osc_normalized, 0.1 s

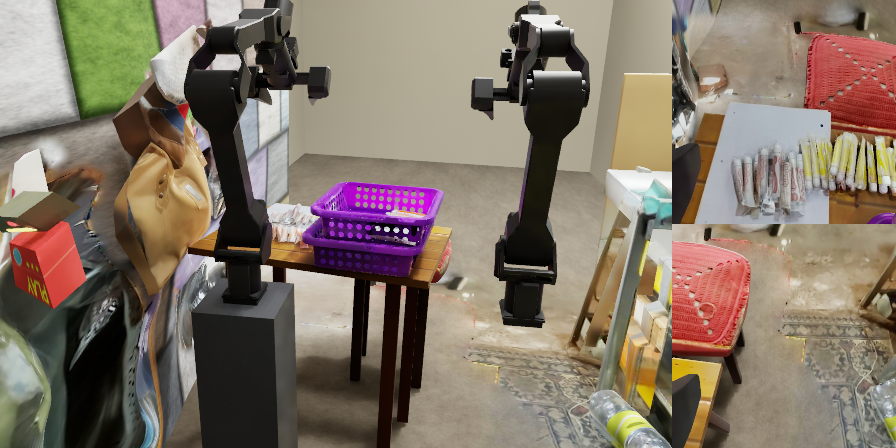R 353 -234 269, 74 0 -67, 0 -100 0, 86. L 346 227 289, 78 -1 -63, 0 -100 1, 86. Camera -917 -84 456, 93 16 -32, 17 -99 0

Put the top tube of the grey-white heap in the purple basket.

[0.000, 0.000, 0.000, 0.000, 0.000, 0.000, -1.00, 0.024, 0.003, -0.047, 0.004, 0.047, -0.002, -0.10]
